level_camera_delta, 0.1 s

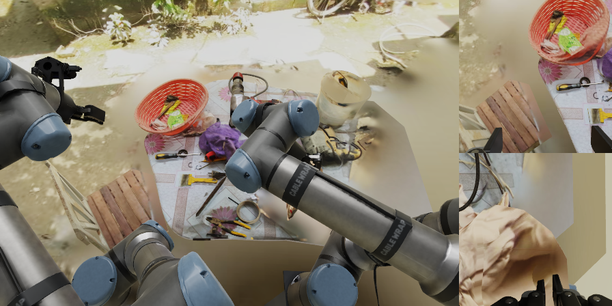R 257 672 382, 70 71 -13, 69 -71 -13, 11. L -386 556 486, 2 89 45, 100 -1 -2, 87. Camera 973, 1 82 57, 100 -1 0

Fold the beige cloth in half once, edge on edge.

R533533494501500504489
